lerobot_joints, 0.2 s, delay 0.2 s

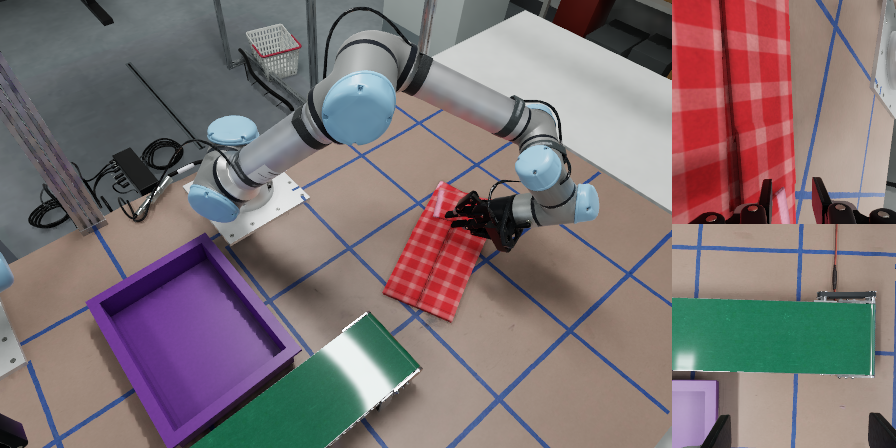R joints 93 -91 87 -95 -91 0, 520 -226 380, 14 -1 -99, 3 -100 2, 88. L joints -46 -137 -66 -115 105 104, 441 697 66, -72 -30 -62, -58 -23 78, 30. Camera 819 26 956, -48 39 -79, 63 78 0
{"right_j1.pos": 92.6, "right_j2.pos": -91.5, "right_j3.pos": 87.2, "right_j4.pos": -94.9, "right_j5.pos": -90.8, "right_j6.pos": -0.2, "right_grip.pos": 100, "left_j1.pos": -46.4, "left_j2.pos": -136.7, "left_j3.pos": -66.4, "left_j4.pos": -115.2, "left_j5.pos": 104.7, "left_j6.pos": 104.3, "left_grip.pos": 34}

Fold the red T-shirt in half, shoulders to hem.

{"right_j1.pos": 92.6, "right_j2.pos": -91.5, "right_j3.pos": 87.2, "right_j4.pos": -94.9, "right_j5.pos": -90.8, "right_j6.pos": -0.2, "right_grip.pos": 100, "left_j1.pos": -43.5, "left_j2.pos": -125.7, "left_j3.pos": -79.1, "left_j4.pos": -92.7, "left_j5.pos": 108.5, "left_j6.pos": 137.8, "left_grip.pos": 35}
